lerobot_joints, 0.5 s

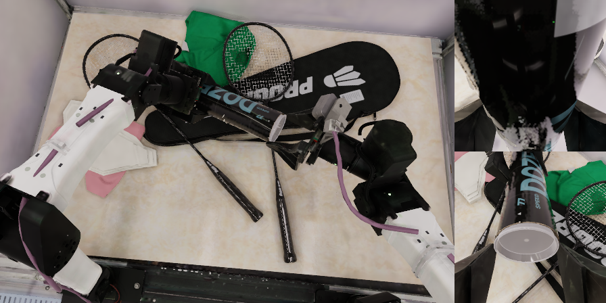R joints 19 83 50 19 -44 -10, 356 -70 208, 44 88 -18, 89 -45 -2, 65. L joints -17 111 93 -42 15 -90, 440 94 144, 38 -39 -84, 84 -24 49, 62. Camera 154 23 771, 25 2 -97, 10 -99 0
{"right_j1.pos": 18.5, "right_j2.pos": 82.8, "right_j3.pos": 49.5, "right_j4.pos": 19.1, "right_j5.pos": -44.3, "right_j6.pos": -10.0, "right_grip.pos": 75, "left_j1.pos": -16.7, "left_j2.pos": 110.8, "left_j3.pos": 93.1, "left_j4.pos": -41.8, "left_j5.pos": 14.7, "left_j6.pos": -90.2, "left_grip.pos": 72}

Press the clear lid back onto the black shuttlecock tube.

{"right_j1.pos": 20.3, "right_j2.pos": 82.8, "right_j3.pos": 53.8, "right_j4.pos": 10.4, "right_j5.pos": -42.5, "right_j6.pos": -14.4, "right_grip.pos": 67, "left_j1.pos": -17.0, "left_j2.pos": 110.7, "left_j3.pos": 93.0, "left_j4.pos": -41.9, "left_j5.pos": 15.8, "left_j6.pos": -89.9, "left_grip.pos": 24}
